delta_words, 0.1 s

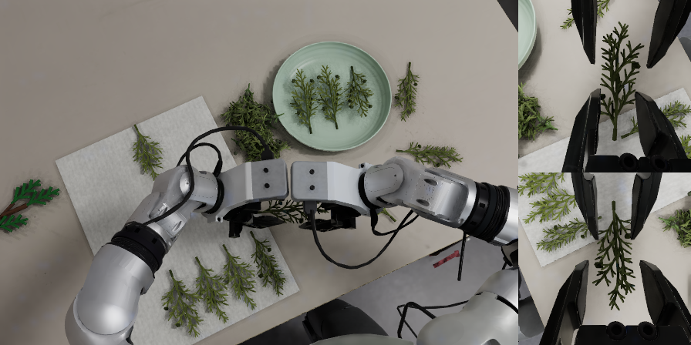R 66 833 200, -64 77 -1, 0 1 100, 44. L 28 841 201, 73 68 0, 0 0 -100, 29. Camera 926, 0 96 29, 100 0 0

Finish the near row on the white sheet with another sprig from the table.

R up 1 tipaway 0 open 1 L left 1 down 4 near 2 tipaway 0 close 29
